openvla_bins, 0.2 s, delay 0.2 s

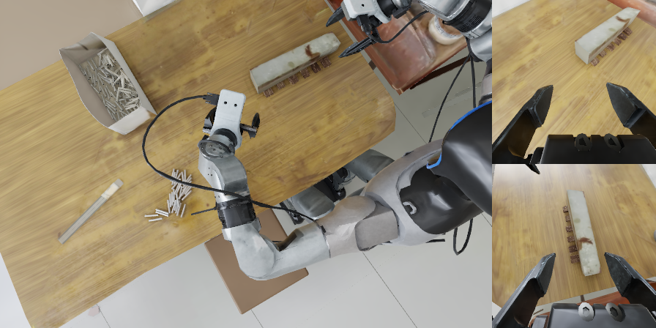R 198 -274 691, -64 31 71, -30 -94 15, 72. L -18 -114 699, 23 -60 76, 96 26 -8, 75. Camera 742, -1 -15 -99

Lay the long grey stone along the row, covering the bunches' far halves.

138 127 128 127 129 134 225 128 128 128 128 127 128 235
